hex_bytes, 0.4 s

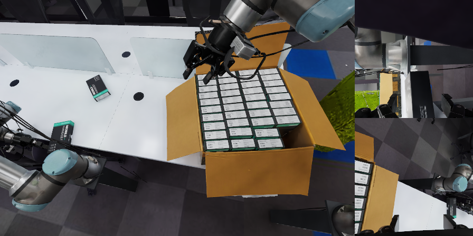R 19 375 343, -54 82 -17, -80 -57 -17, 71. L -877 846 326, 95 21 -23, -20 98 5, 71. Camera 879, -8 87 49, 100 10 0

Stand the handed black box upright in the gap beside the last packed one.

8008008008008008002F68077F98F18008008002E2
